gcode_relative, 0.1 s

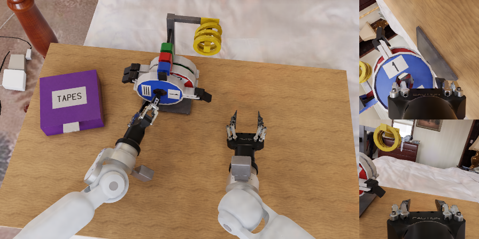R 620 -140 207, 97 -1 -25, 4 -98 18, 59. L 652 130 162, 97 -17 -15, -3 55 -83, 59. Camera 151 -32 1072, 44 7 -90, 17 -99 0

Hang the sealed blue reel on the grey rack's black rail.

T1 G91 G1 X0.0 Y0.0 Z0.0 A0.0 B0.0 C0.0 S59.7
T2 G91 G1 X-9.7 Y-0.6 Z-0.8 A0.0 B0.0 C0.0 S60.2
